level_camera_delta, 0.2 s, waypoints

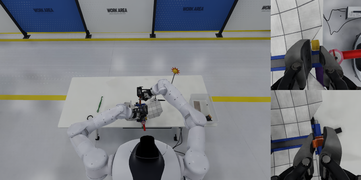R 7 1057 613, -70 71 -1, -3 -2 100, 14. L 45 1132 475, 72 69 8, 4 8 -100, 12. Camera 1335, -2 84 55, 100 3 0

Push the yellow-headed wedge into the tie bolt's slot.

R503497499500500499509 L497502499499500502507
